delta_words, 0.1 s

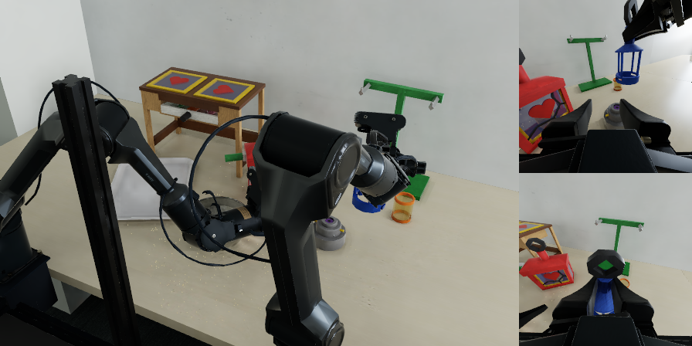R 221 493 819, 18 36 92, 98 1 -19, 22. L 85 603 815, 82 12 56, 55 11 -83, 47. Camera 706, 0 54 84, 100 0 0

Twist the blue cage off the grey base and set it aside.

R right 36 down 18 near 5 tipnear 1 cw 7 close 22 L left 21 up 20 away 17 tipnear 1 ccw 3 close 1
